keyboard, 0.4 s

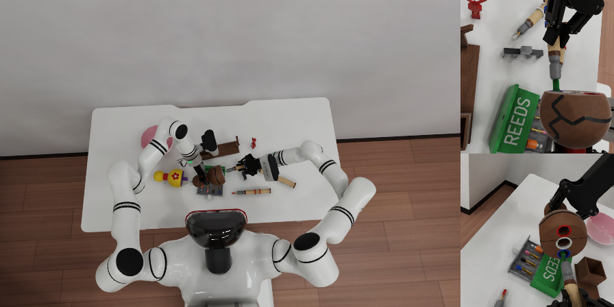R 42 1148 300, -75 67 2, -31 -37 88, 16. L -100 1144 249, 23 93 -29, 20 -34 -92, 30. Camera 1300, 0 95 30, 100 0 0

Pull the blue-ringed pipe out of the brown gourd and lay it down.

R> d12 r1 w4 x16 L> d1 s1 x30
